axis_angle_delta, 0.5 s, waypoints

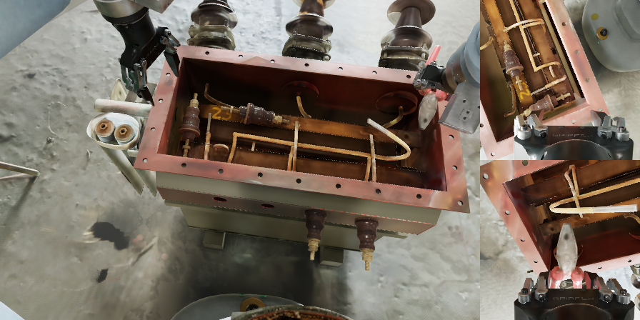R 509 -315 811, 42 -19 -88, 41 91 -1, 51. L 481 181 833, -6 -11 -99, -87 49 0, 72. Camera 108 28 1380, 40 2 -92, 4 -100 0

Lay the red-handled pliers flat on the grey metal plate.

right position: 9.3 11.2 1.0; rotation: -0.01 0.00 1.00 18.6; gripper: 1.0
left position: -0.3 -0.9 -0.1; rotation: -0.05 0.17 -0.98 1.2; gripper: 7.2
